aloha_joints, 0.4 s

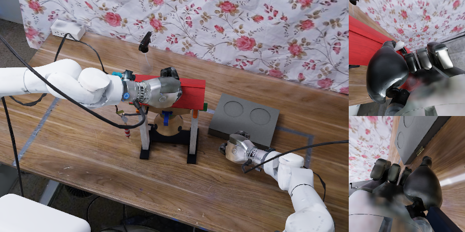R joints 33 -65 -125 -81 -82 4 -43, 612 -264 94, 59 2 -81, -11 -99 -11, 58, tips -4 -138 242, -4 -209 242, 9 -149 145, 31 -152 138, 49 -153 126. L joints -32 50 75 -126 69 -34 -32, 574 -20 414, 88 17 -44, 20 -98 2, 18, tips -31 157 224, -30 186 222, -17 159 128, 3 162 122, 21 171 111. Camera -113 -283 1311, 53 19 -83, 33 -94 0
[-0.550, 0.867, 1.316, -2.196, 1.196, -0.587, -0.552, 0.19, -0.031, 0.157, 0.224, -0.030, 0.186, 0.222, -0.017, 0.159, 0.128, 0.003, 0.162, 0.122, 0.021, 0.171, 0.111, 0.575, -1.129, -2.190, -1.411, -1.435, 0.067, -0.744, 0.61, -0.004, -0.138, 0.242, -0.004, -0.209, 0.242, 0.009, -0.149, 0.145, 0.031, -0.152, 0.138, 0.049, -0.153, 0.126]

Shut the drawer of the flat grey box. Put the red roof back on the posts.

[-0.528, 0.875, 1.325, -2.207, 1.224, -0.573, -0.547, 0.10, -0.031, 0.157, 0.224, -0.030, 0.186, 0.222, -0.017, 0.159, 0.128, 0.003, 0.162, 0.122, 0.021, 0.171, 0.111, 0.575, -1.129, -2.190, -1.411, -1.435, 0.067, -0.744, 0.63, -0.004, -0.138, 0.242, -0.004, -0.209, 0.242, 0.009, -0.149, 0.145, 0.031, -0.152, 0.138, 0.049, -0.153, 0.126]
